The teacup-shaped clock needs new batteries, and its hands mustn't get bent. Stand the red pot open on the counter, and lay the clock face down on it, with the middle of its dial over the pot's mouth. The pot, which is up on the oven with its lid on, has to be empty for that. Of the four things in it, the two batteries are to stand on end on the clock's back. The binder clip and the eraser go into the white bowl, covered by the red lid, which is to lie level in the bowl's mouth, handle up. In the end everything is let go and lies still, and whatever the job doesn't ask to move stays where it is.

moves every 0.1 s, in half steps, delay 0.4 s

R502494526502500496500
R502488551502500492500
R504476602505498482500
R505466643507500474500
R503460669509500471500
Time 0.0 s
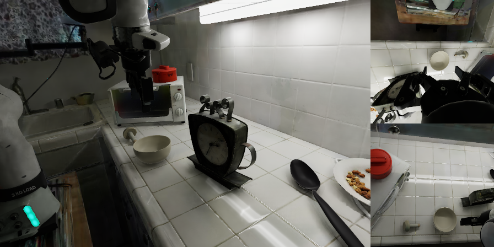C521 R465544400489598519452478585088e356456360

R497458675510500469500
R498458674512500470500
R498458669512500470500
R501458668513500471500
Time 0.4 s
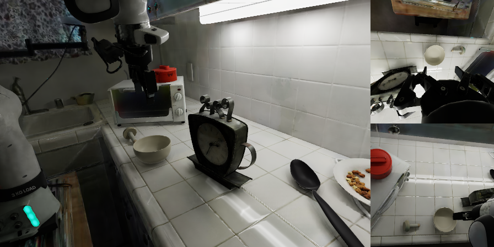C521 R467541418498598521448481583088e356455360

R504460670512500473500
R509462675512500473500
R514460678510500473500
R517458681510500473500
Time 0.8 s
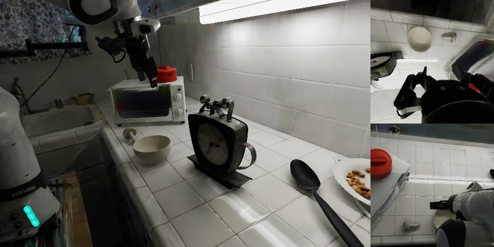C521 R466534444513596525443486581088e357455362

R521458681508500472500
R523458682508500472500
R525458683509500471500
R528458681508500472500
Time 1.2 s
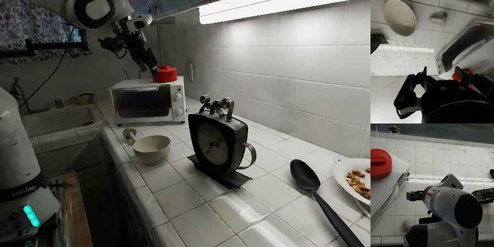C521 R465528469527591531440490580088e360453368

R531460680510500473500
R541484653509500480500
R548508627508502486500
R551524586506502494500
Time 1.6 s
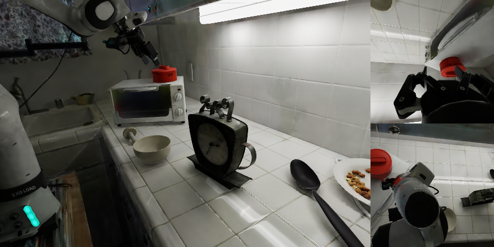C521 R466522494540585535438497578088e368452379

R549528560505502498500
R537516538
R524502524
R514492516
